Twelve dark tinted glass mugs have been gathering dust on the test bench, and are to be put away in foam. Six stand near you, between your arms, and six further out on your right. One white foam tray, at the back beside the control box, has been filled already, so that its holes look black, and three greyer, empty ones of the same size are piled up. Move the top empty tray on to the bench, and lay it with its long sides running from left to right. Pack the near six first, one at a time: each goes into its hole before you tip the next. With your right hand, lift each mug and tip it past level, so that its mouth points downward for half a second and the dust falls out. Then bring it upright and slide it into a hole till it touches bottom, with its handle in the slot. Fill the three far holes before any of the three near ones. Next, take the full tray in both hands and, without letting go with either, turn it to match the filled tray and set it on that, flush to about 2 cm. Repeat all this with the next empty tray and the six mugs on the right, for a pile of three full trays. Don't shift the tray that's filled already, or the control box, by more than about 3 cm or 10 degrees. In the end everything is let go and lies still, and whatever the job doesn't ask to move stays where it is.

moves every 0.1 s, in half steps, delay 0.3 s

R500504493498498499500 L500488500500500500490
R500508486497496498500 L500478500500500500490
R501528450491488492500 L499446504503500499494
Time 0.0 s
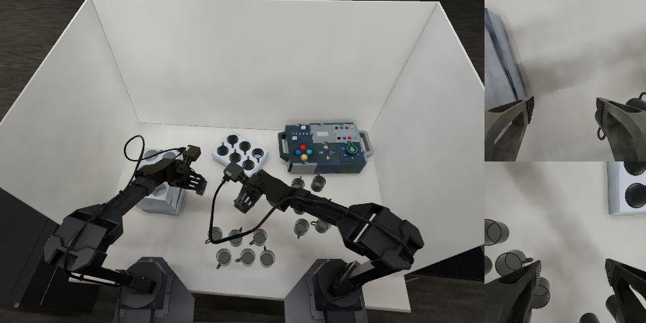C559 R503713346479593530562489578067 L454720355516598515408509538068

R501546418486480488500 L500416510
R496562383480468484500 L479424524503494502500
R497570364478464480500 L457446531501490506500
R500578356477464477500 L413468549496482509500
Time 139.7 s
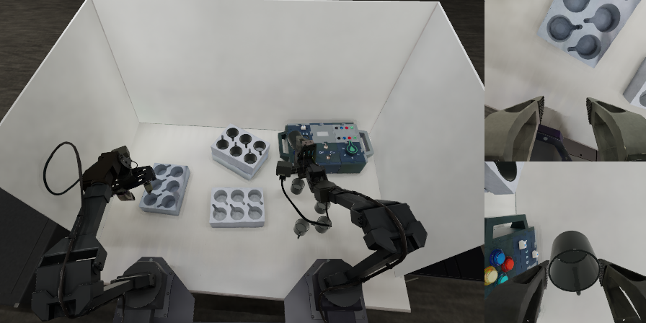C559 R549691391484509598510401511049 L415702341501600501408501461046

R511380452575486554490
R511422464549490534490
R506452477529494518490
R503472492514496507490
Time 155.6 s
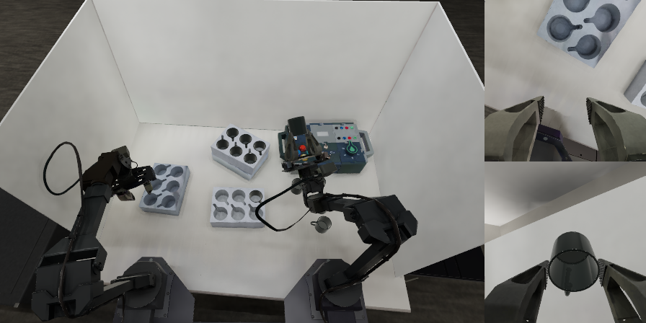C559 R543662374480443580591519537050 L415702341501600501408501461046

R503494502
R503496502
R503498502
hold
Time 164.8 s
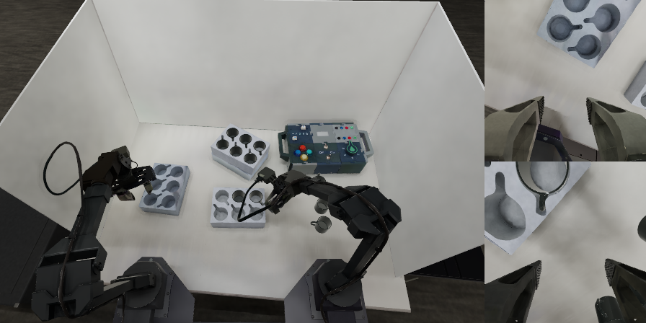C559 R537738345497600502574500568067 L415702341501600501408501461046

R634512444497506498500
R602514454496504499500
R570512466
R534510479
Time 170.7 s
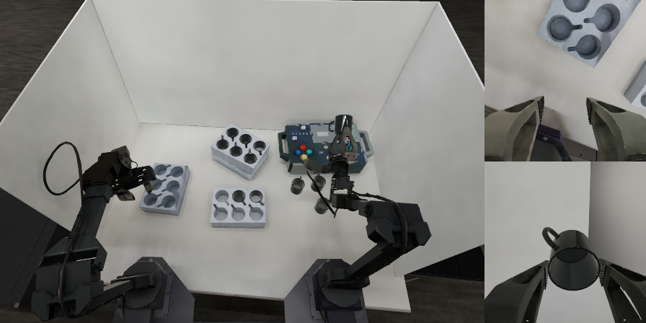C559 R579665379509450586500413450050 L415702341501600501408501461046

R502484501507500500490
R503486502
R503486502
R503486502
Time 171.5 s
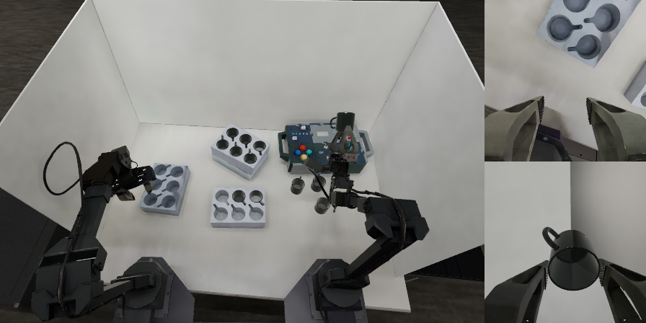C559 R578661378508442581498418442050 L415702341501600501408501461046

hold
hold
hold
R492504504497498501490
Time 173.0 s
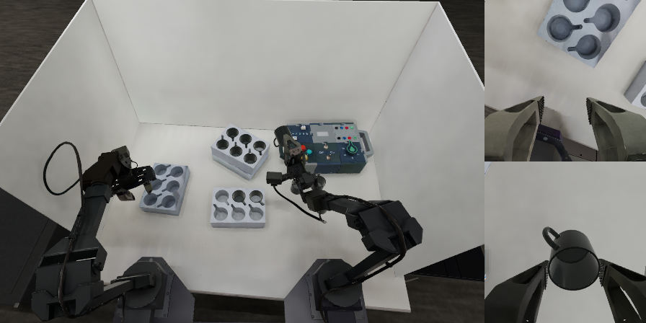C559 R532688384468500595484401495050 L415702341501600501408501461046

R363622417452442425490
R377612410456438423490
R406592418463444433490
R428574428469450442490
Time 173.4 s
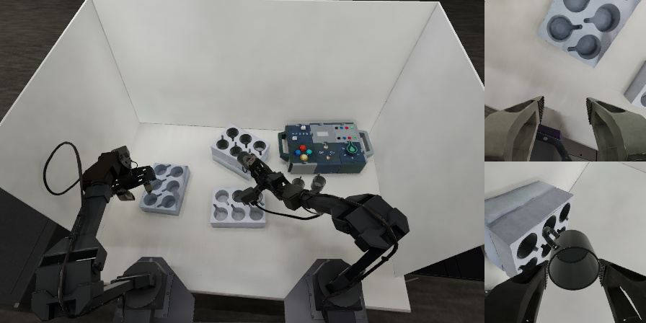C559 R502709374450547573444418515050 L415702341501600501408501461046

R454554451477466460490
R469544467481480472490
R480534479485490483490
R484528484489492488490
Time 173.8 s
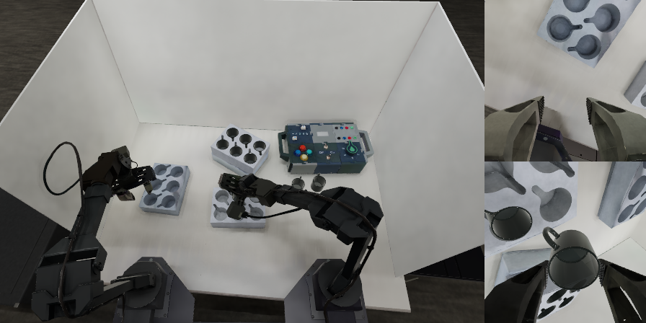C559 R484725361457580541413451505050 L415702341501600501408501461046

R488518489494494491490
R493512493496496495490
R495506494
R496504492
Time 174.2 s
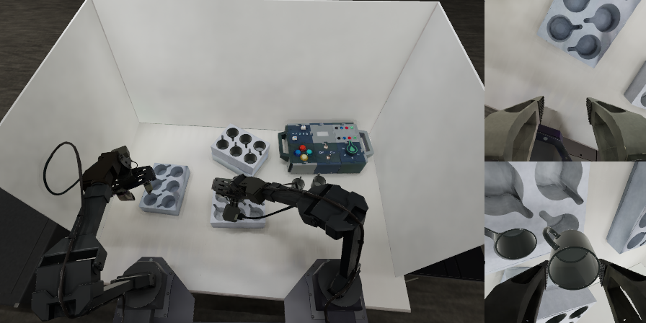C559 R482729359462586534410458505050 L415702341501600501408501461046

R497504493
R497504493
R496504495
R496502495
hold
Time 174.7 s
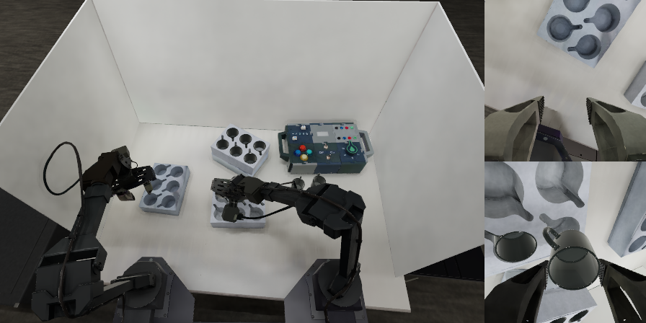C559 R481730358463587533409459505050 L415702341501600501408501461046

hold
hold
hold
R502506504498498496490
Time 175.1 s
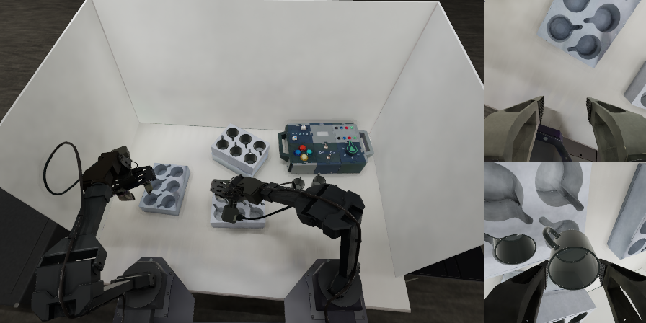C559 R481730358463587533409459505050 L415702341501600501408501461046

R504510508496494492490
R504516508494494491490
R503516509494498491490
R504516508494502491490
R504514508495502494490
R507510505493502493490
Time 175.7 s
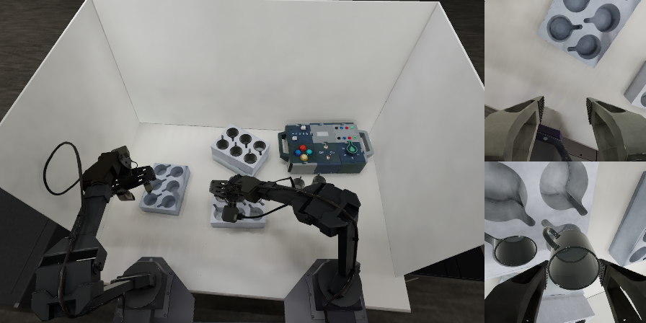C559 R480732358465589529407463501050 L415702341501600501408501461046

R505508503491502492490
R508506503491502492490
R508502503492502490490
R509504501491502489490
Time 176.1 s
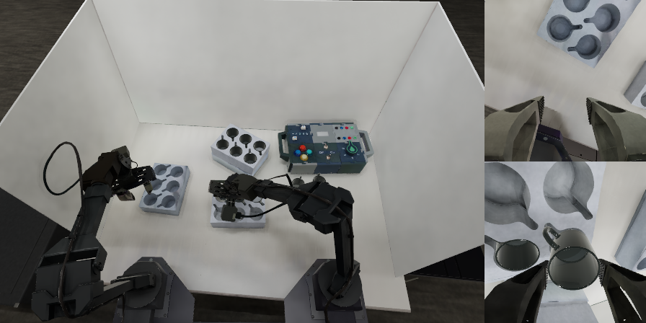C559 R480735358469592525405468503050 L415702341501600501408501461046

R510502502489502488490
R509504501487502486490
R509504501487502486490
R508506503486502485490
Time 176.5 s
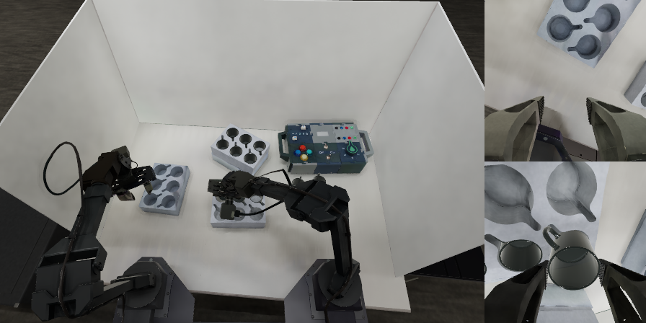C559 R481735358475595521404473504050 L415702341501600501408501461046

R509506501484502484490
R509508501484502481490
R506510502484504481490
R505510503484504481490
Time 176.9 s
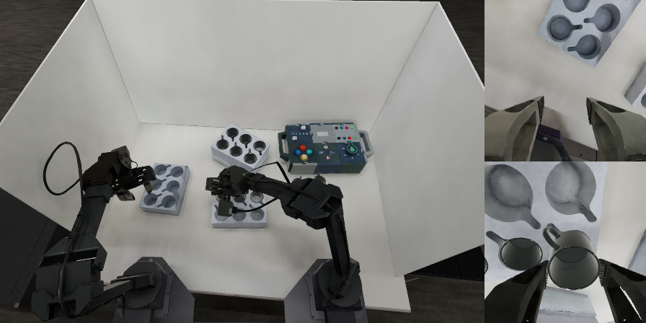C559 R480735358482597514402481505050 L415702341501600501408501461046

R505512503484502481490
R505514503486502485490
R504518505487502486490
R504520505491502492490
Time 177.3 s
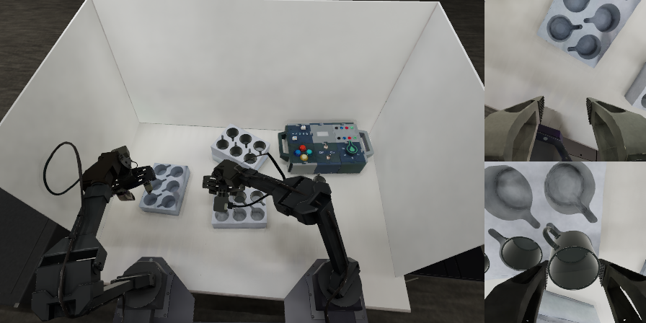C559 R480736359491599505401491507050 L415702341501600501408501461046

R503516507495502494490
R502516508
R499516512
R496516512
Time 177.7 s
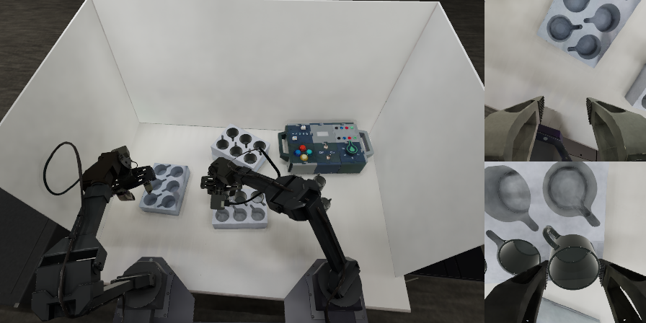C559 R479740359498600498400498507050 L415702341501600501408501461046

R494514513
R499508509
R500500507
R500496507
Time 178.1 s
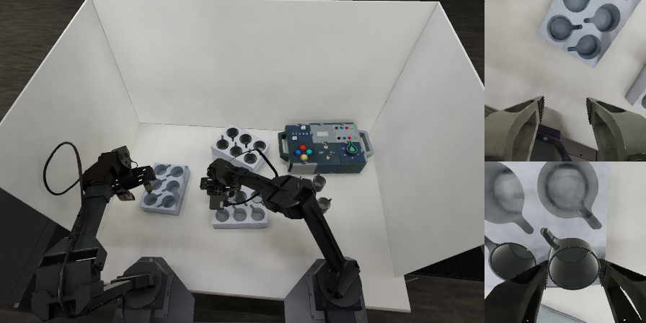C559 R478744360500600497400500507050 L415702341501600501408501461046

R500496507
R501498506
R501496506
R501496506
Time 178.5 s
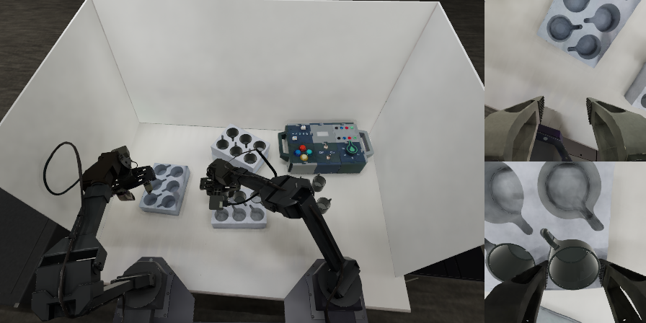C559 R478745360500600497400500507050 L415702341501600501408501461046

R501496506
R504498505
R502498504
hold
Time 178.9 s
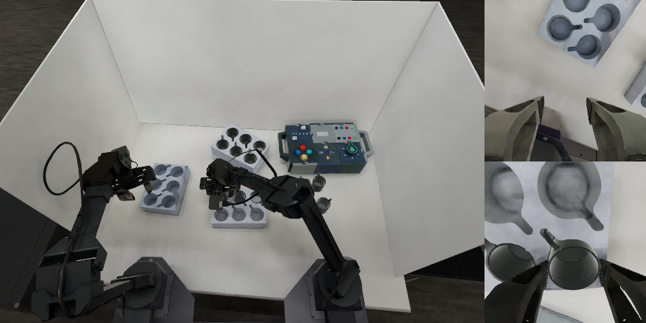C559 R478745360500600497400500508050 L415702341501600501408501461046

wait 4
R502498501500500500514
R500498500500500500508
hold
R498498496
hold
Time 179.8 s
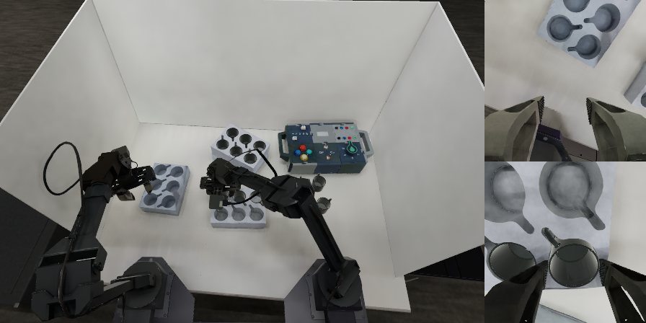C559 R478745361499600497400500509059 L415702341501600501408501461046

hold
hold
R500492500500500500510
R498486499502500501510
R506472499502502501506
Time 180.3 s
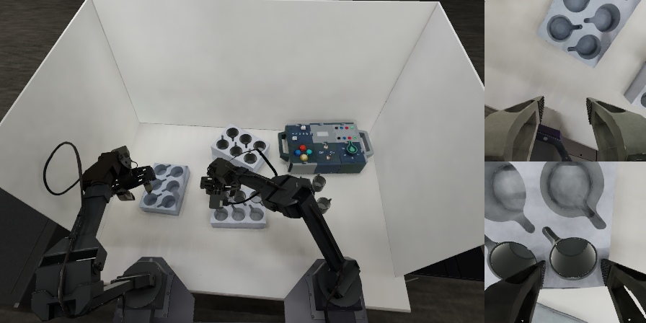C559 R478745361499600497400500509058 L415702341501600501408501461046

R517460500
R555470504498514499500
R591484509498522499500
R632496521501534498500
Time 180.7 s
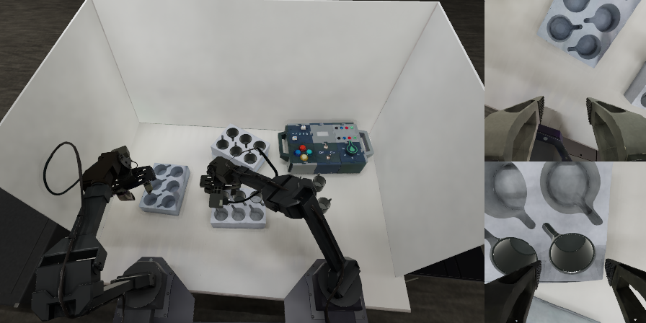C559 R478741361498600498400498509067 L415702341501600501408501461046

R651500521501538498500
R659504520501540498500
R661506517499540497500
R660506515499540497500
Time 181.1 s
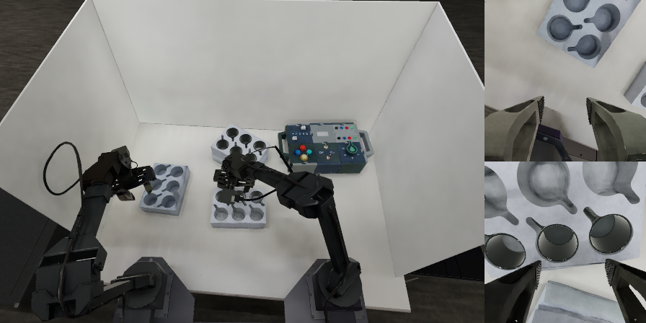C559 R494738364498600499403499523067 L415702341501600501408501461046

R658506514498540499500
R658510514500542500500
R659512513498542499500
R637512510498534499500
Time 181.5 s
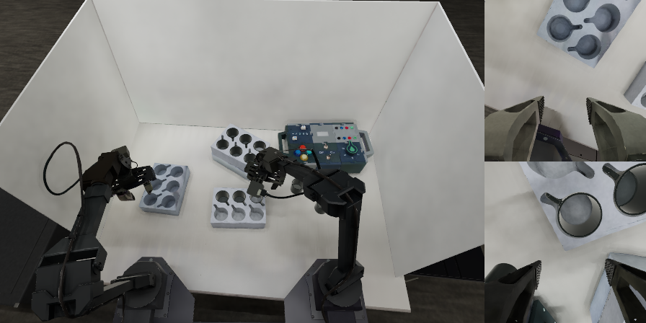C559 R522737368499600501411498546067 L415702341501600501408501461046

R618514506498528499500
R572514498498516499500
R538512495497508498500
R511512491
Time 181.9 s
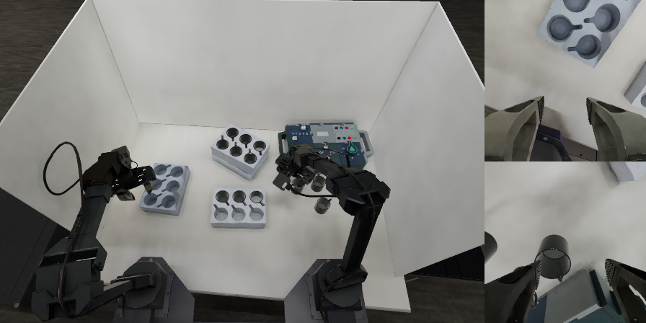C559 R549737373499600503425497566067 L415702341501600501408501461046

R504510491
R502512490
R502510490
R502512490
